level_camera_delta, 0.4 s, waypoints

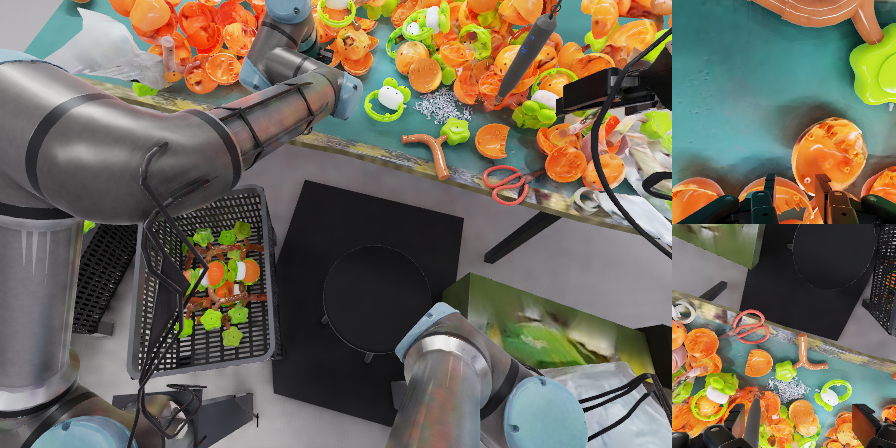R 339 350 317, -4 89 45, -100 -1 -6, 88. L -51 669 732, 6 87 49, -98 -4 20, 36. Camera 1490, 3 92 40, 100 -3 0

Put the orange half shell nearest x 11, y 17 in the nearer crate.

L497532495511517505501
